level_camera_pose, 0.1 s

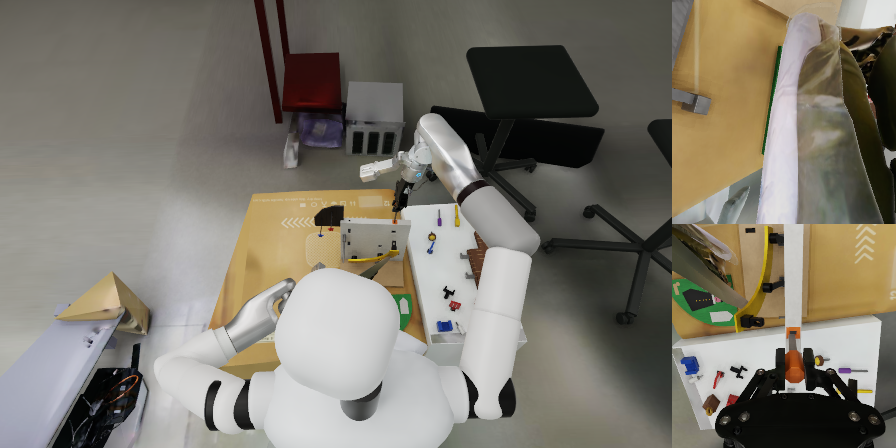R 161 964 724, -18 98 0, 6 1 100, 16. L 48 1193 511, 66 69 28, 67 -72 18, 70. Camera 1250, -1 83 56, 100 1 0
R540741431482598500506501600016 L512798378566569528567428518070

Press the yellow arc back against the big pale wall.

R540741431482598500506501600000 L512798379566569529567428519070
